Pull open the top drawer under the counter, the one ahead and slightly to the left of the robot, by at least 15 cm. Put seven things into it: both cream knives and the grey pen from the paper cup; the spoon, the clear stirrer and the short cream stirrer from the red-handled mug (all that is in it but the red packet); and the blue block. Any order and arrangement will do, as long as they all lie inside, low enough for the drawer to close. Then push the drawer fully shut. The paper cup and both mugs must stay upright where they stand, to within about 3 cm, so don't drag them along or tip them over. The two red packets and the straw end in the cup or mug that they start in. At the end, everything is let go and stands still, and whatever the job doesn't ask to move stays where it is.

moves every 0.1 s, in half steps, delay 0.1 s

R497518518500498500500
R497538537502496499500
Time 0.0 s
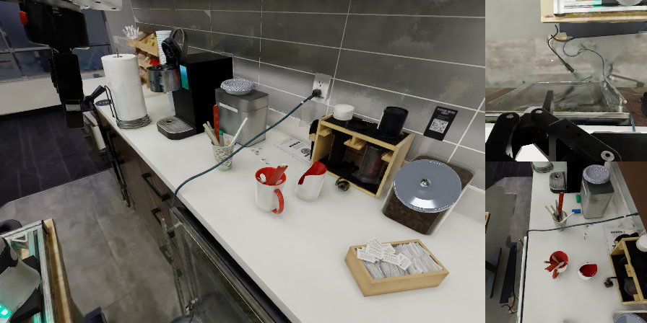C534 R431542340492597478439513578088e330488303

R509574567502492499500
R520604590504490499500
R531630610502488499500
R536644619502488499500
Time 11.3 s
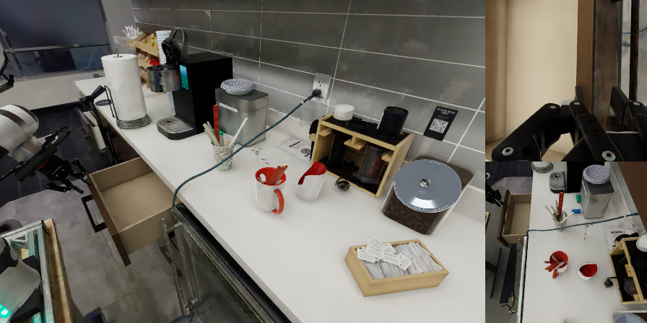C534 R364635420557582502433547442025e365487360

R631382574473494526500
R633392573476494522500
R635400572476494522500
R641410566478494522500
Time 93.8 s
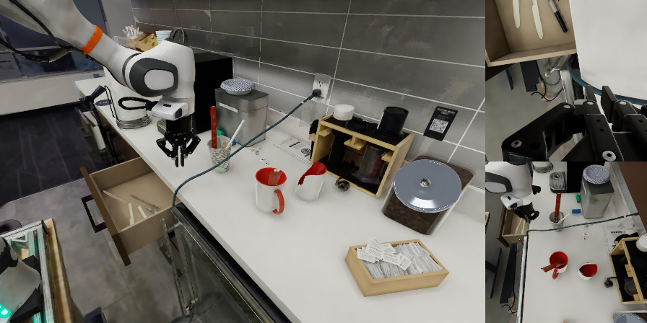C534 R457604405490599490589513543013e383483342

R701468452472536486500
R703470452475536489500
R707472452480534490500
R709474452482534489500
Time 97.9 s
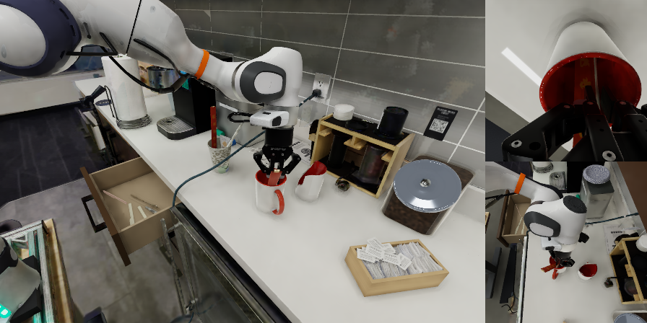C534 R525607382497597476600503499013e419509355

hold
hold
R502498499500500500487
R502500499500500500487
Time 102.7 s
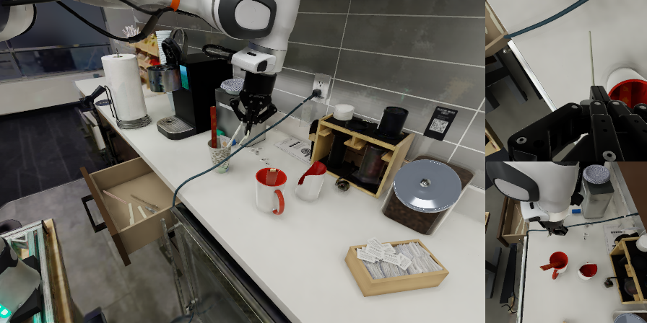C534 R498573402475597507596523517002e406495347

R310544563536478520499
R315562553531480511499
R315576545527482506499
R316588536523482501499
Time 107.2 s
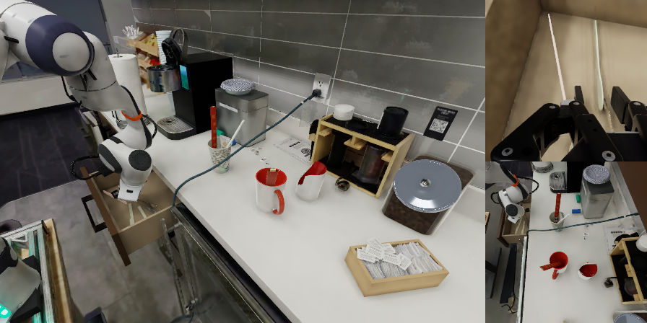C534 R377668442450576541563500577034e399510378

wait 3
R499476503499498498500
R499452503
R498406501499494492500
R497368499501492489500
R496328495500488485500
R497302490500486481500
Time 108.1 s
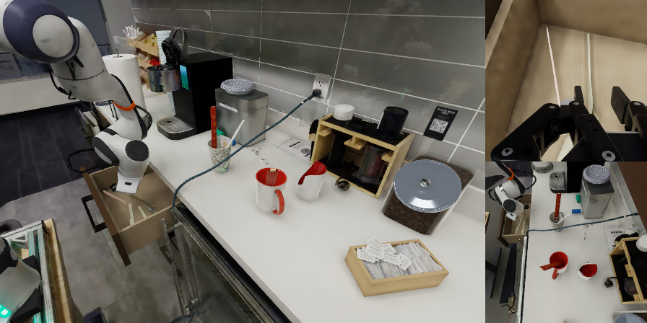C534 R378655444452578541561495579034e392501371

R519296494498476473500
R539300496498468467500
R585344509495454459500
R624390519493446452500
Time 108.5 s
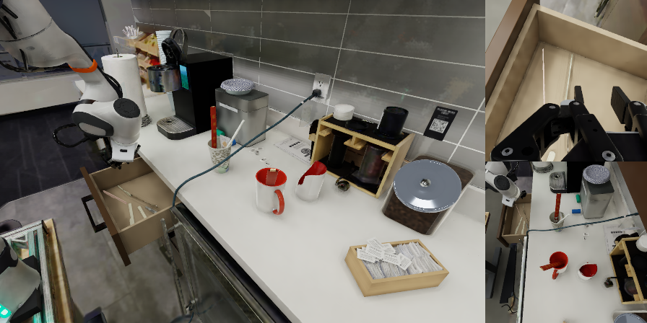C534 R383626447460584536546485587034e379486356

R655438532490440449500
R673472547488436449500
R682488563488434449513
R689498572488432449514
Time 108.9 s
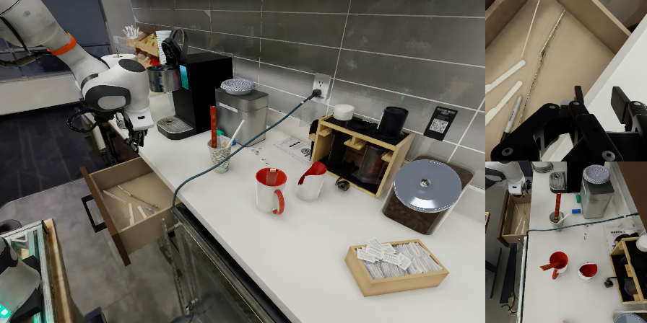C534 R406614450477595523511479597037e378484351

R693502579487432447511
R696504580487430447500
R698504581484430449500
R699504583479432448500
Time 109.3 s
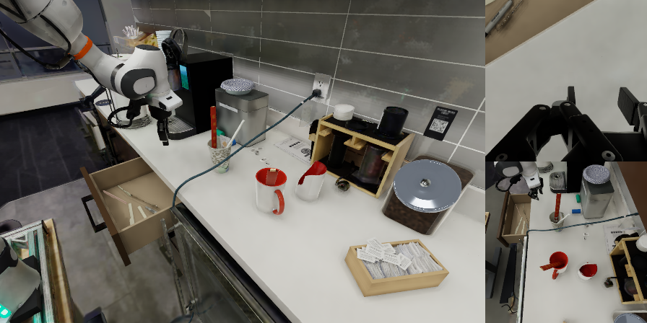C534 R432611459499599515473486595048e385489358

R702506586473440450500
R703510588468448452500
R696514586464458455500
R689516584465464457500
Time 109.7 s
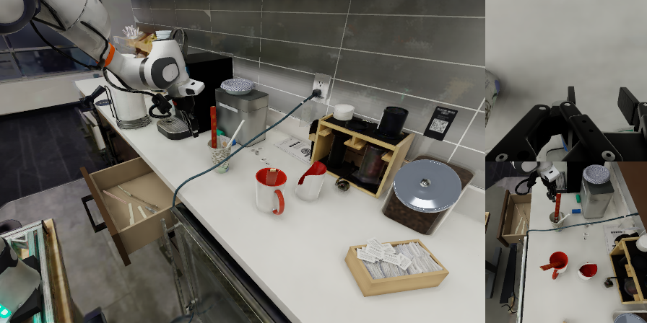C534 R459608468520598505448506585048e392498368

R657530569470474466500
R627544556477480474500
R587542537482486483500
R558534523488492489500
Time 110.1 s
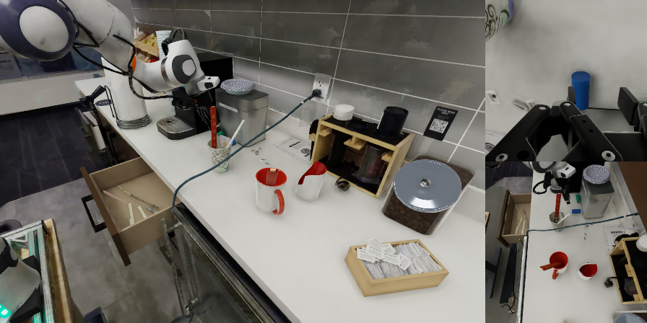C534 R476610476533595499442521578048e397508378

R538524515491494492500
R528514510491496492500
R525512505492496494500
R524514503492496494500
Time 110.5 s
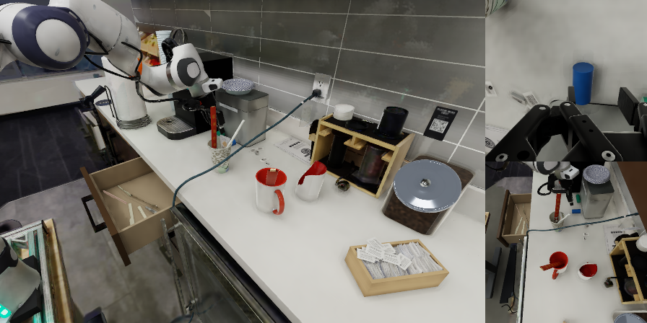C534 R478611477534594497441523577048e399512380

R522516503494496496500
R516514503
R509508503
hold
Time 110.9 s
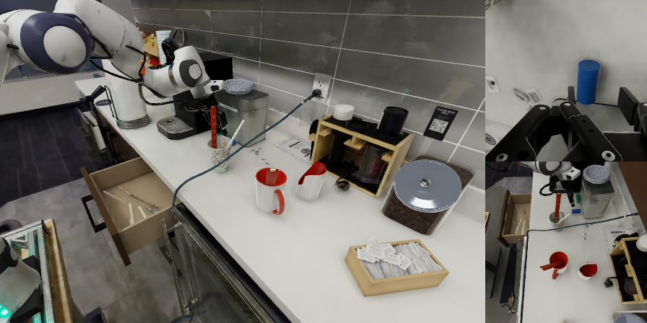C534 R480614478536593495440527576048e399515382

R500494500
R499494496
R497496497
R496498495
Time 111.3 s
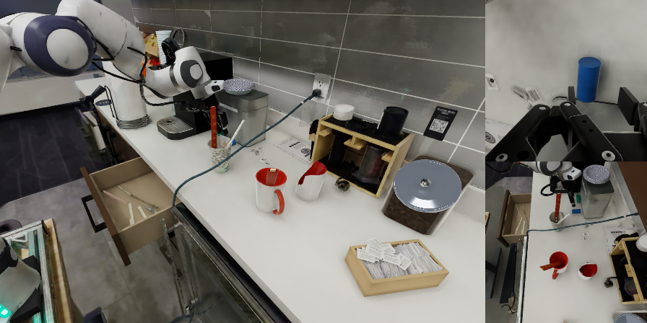C534 R481614478536593496440527576048e400515382

R496498495
R496498495
R496498495
R496498495
R496498495
R503514495
R510532497
R516546497498498501500
R522558503
R526564509
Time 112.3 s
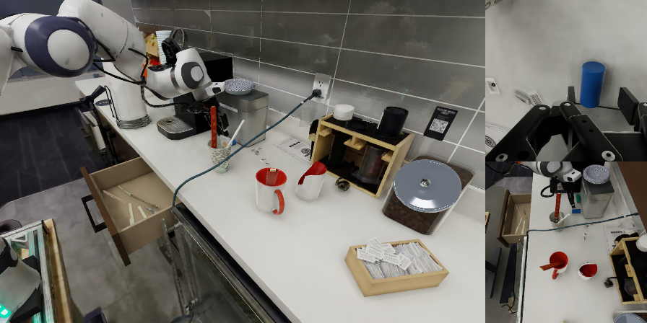C534 R482617476535593494440528575048e401517382

R530564514
R531556519505496496500
R532550521505496496500
R526534523505496496500
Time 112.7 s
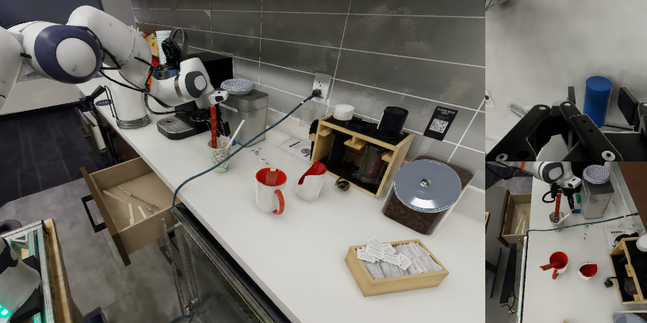C534 R484625474535594493440528575048e402520384

R522522524505496496500
R519512526505498496500
R516508524505498496500
R516508522505498496460
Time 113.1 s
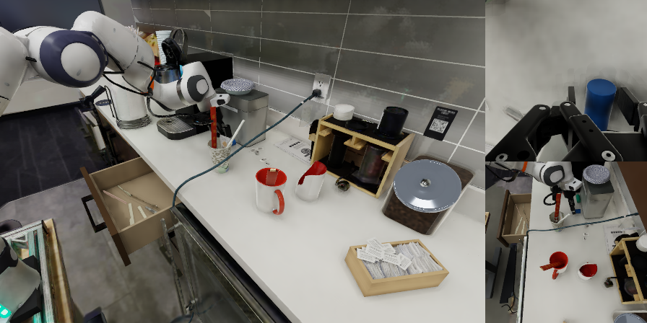C534 R485626475535594493440528575048e403522384

R515510520503498497460
R512512517503498497460
R511510513501498497466
R506508506502498499472
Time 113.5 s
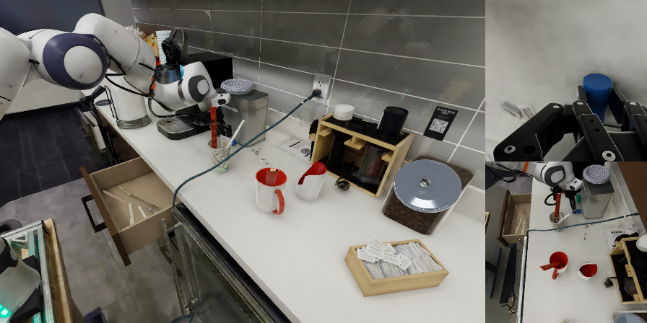C534 R486626477536593495439527575028e404523385

R501508502500500500472
R497508499500500500472
R497508497
R497508497
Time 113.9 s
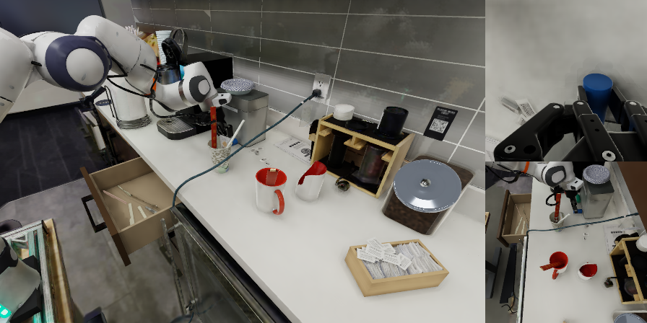C534 R487626478536593496439527575028e404523385

R497508497
R495508497
R491488497
R487468498
R475442500
R462414500
R458402499
R456400493
R461420483
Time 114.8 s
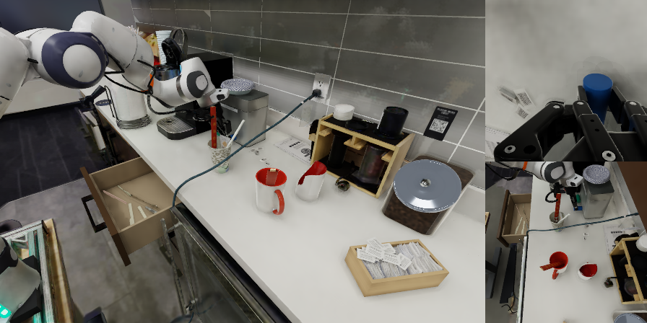C534 R485621481537593497439527574028e402522385

R467442477497504503490
R475460474497504505490
R478468476497504505490
R480470477497504505490
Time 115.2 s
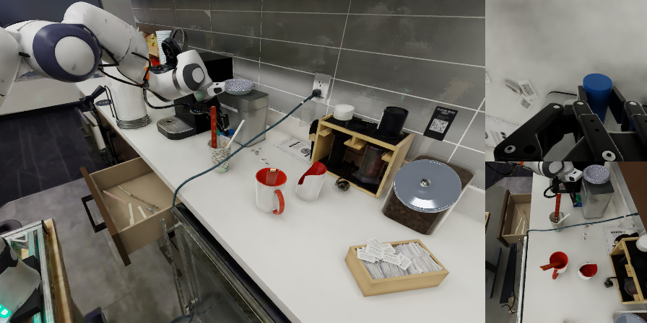C534 R483616481538593497438527574028e401518384

R481468479497504505490
R482468483
R484472488
R489482493
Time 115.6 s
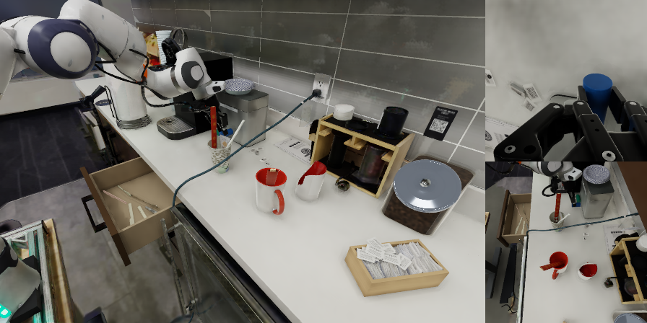C534 R481613479537593495439528574028e400516383

R495494497
R500504500
R503508503
R506508504
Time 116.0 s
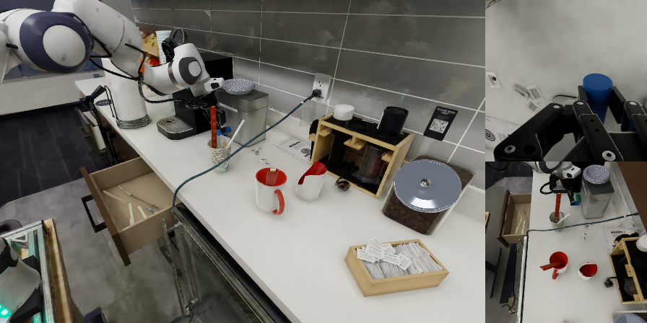C534 R480612477536593495439527575028e399514381

R506506506
R505504509
R505504509
R505504509
R505504509
R505502509
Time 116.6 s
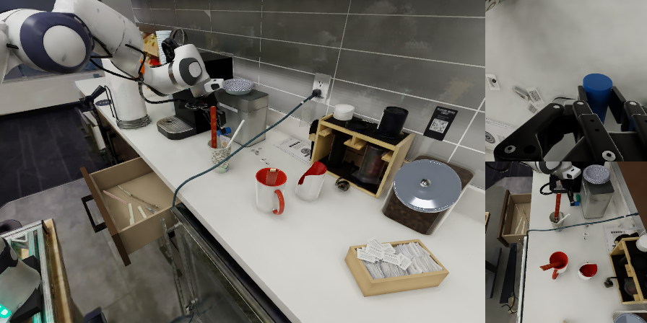C534 R480612477535593495439527575028e399514381

R505500509
R504500507
R504498505
R503500503
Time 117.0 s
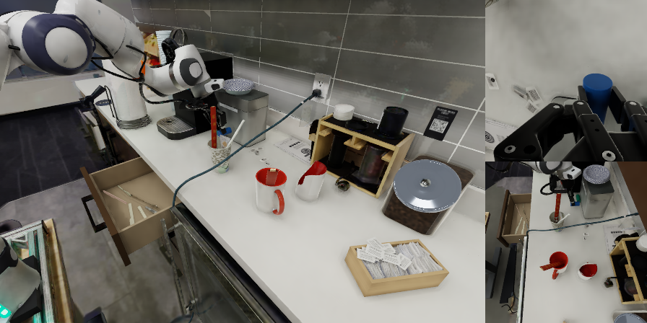C534 R480612478535593495439527575028e400515382

hold
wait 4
R479492488497496499490
R459486477497490499490
R419494450494482500490
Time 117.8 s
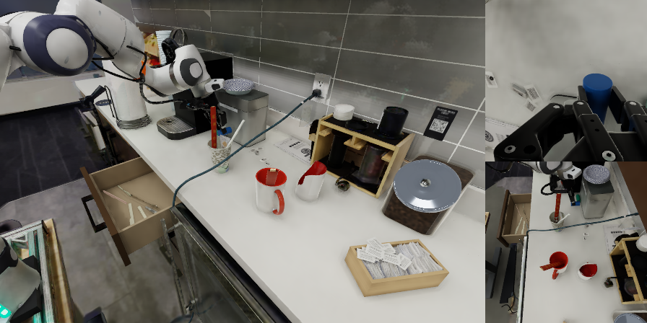C534 R480613479535593496439526574028e399513381

R383500422489474499490
R344500401487470498490
R317498389489468497490
R301492390492470496490
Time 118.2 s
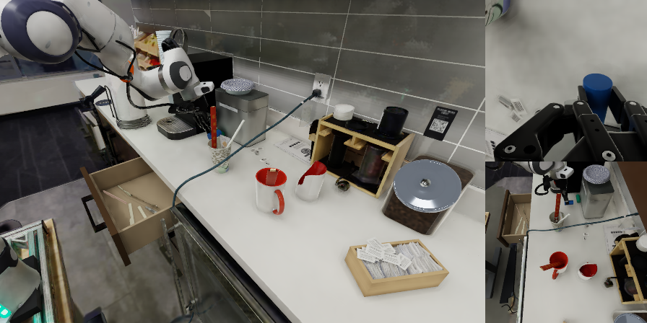C534 R467615475535594498431527567028e395507377

R293486390497476497490
R293484392499478496490
R296484395501480496490
R301486398501480496490
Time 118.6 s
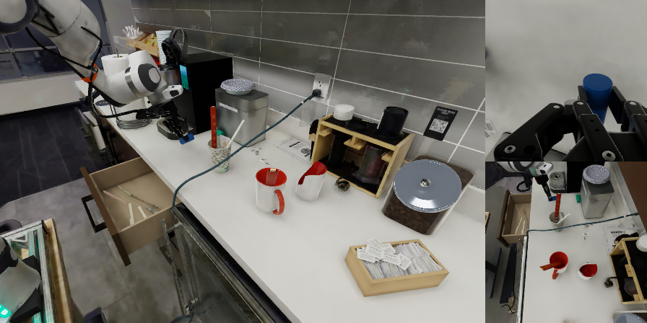C534 R434616465535594501422528556028e383493367

R306488400501482496490
R309488404503482495490
R314488406503482495490
R318488409504482494490
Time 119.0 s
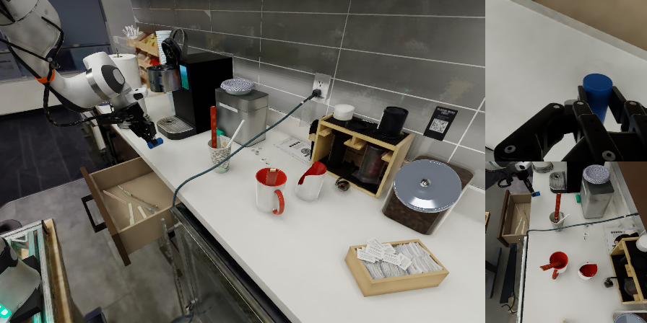C534 R404616456534594505417527549028e374486357

R321488413504482492490
R337512424504480492490
R353538436506480492490
R415578464504484494490
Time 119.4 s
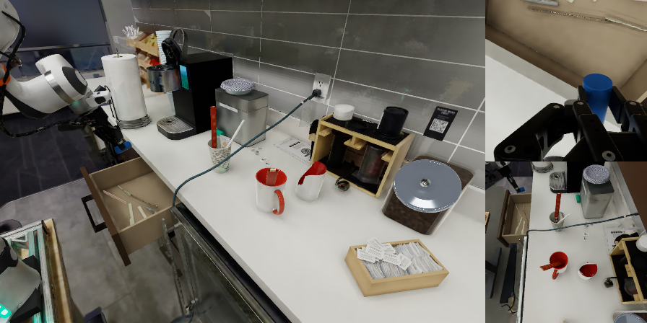C534 R377618448534594510413528540028e368483352

R470610491503488495490
R521628514501494497490
R546638533
R559640546500498500490
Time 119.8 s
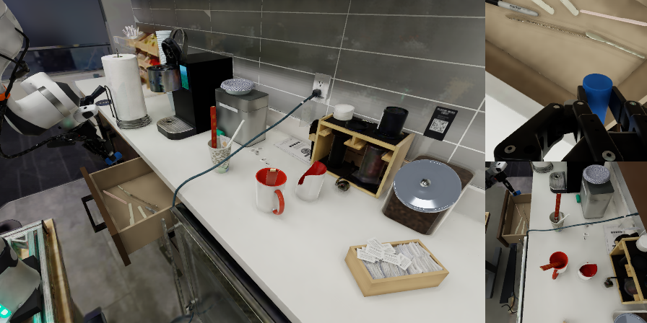C534 R374632447535593513411529536028e369487361

R561638554
R558636557500496500490
R556636558
R553630554
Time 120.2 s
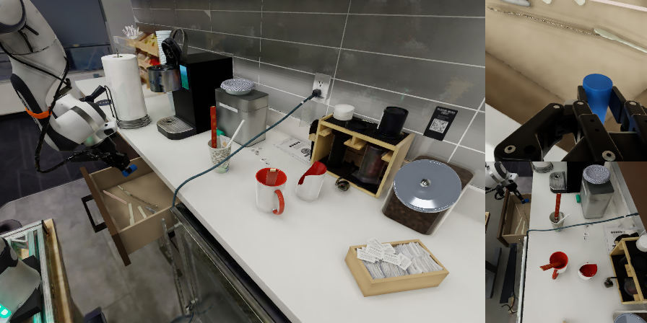C534 R383651453535593512411528536028e375499377

R551624553501496497490
R542604545
R534584540
R521552527
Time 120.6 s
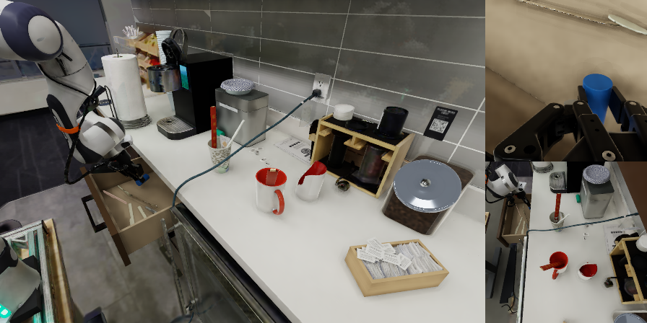C534 R389666459535593511411529535028e378510388

R512526517
R507508508504496499520
R504504501504496499520
R503504497504498499520
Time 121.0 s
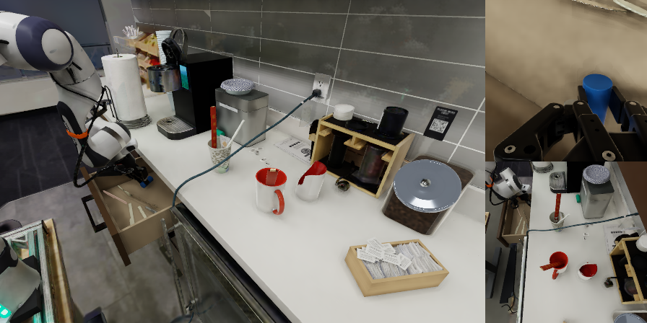C534 R390670462535593513411529534036e379515391

R503502495502498499512
R501500497
hold
hold
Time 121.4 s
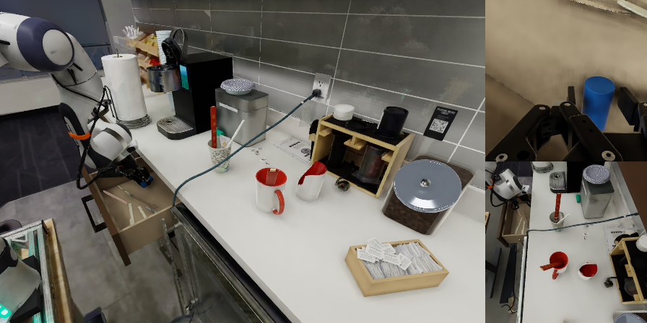C534 R391671462535593514410528534048e379516391

hold
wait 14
R501500496
R501500496
hold
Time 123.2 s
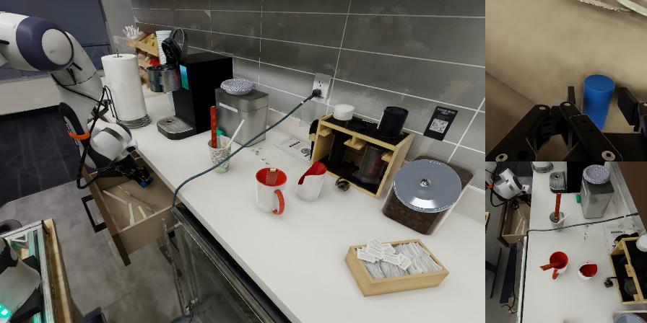C534 R391671462535593514410529534048e379515391

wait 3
R490478495497496497500
R482456491494490494500
R466414479488480489500
R455380470482472485500
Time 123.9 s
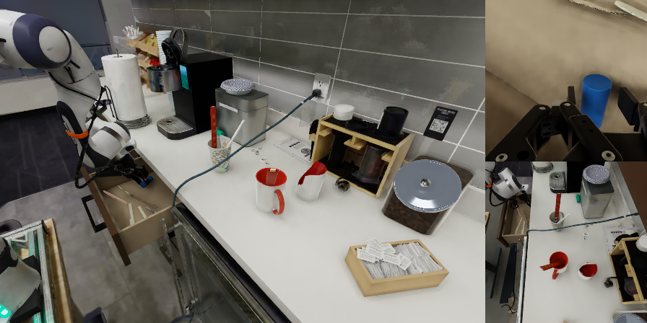C534 R389667461535592515409530530048e377511388

R436350451477464480500
R422332433473460475500
R403342407470460472500
R391356388469460468500
